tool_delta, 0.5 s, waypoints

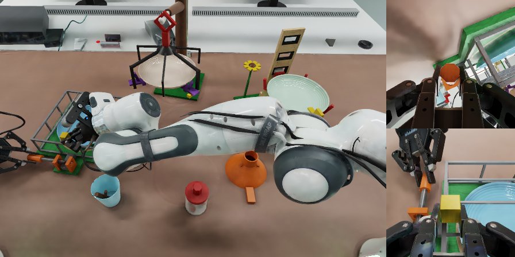R -374 632 483, -81 58 12, 15 0 99, 23. L -493 684 446, 83 55 12, 14 -41 90, 22. Camera 728, 2 76 65, 100 -3 0

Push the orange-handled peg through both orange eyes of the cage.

R494498503500499500478 L477500526499502501478
